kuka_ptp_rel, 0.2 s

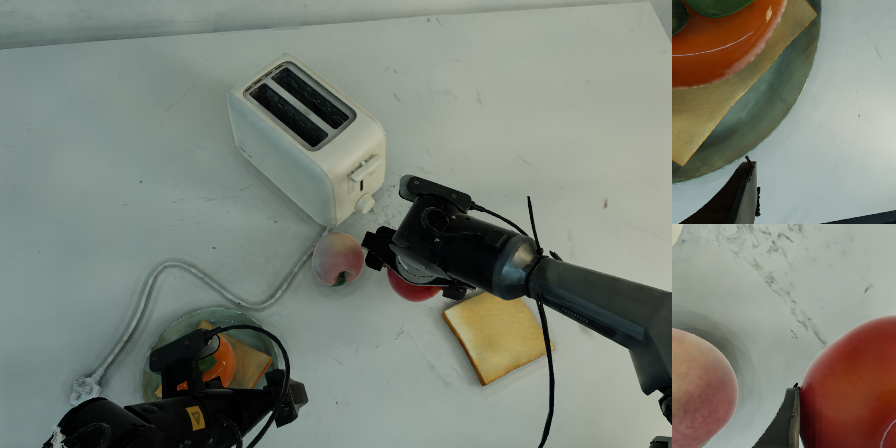R joints 44 102 -71 -15 59 79, 289 -88 87, 22 -11 -97, -48 -88 0, 76. L joints -41 55 -26 -17 37 -44, 129 123 106, 20 -46 -86, 14 -86 49, 99. Camera 24 47 767, 45 -5 -89, -10 -99 0

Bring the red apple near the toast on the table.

R: PTP_REL {A1 5.10, A2 0.35, A3 -0.10, A4 -0.28, A5 1.95, A6 8.47}
R: GRIP(69.7)
L: PTP_REL {A1 -1.89, A2 0.33, A3 2.33, A4 -4.14, A5 -5.42, A6 6.55}
L: GRIP(99.8)
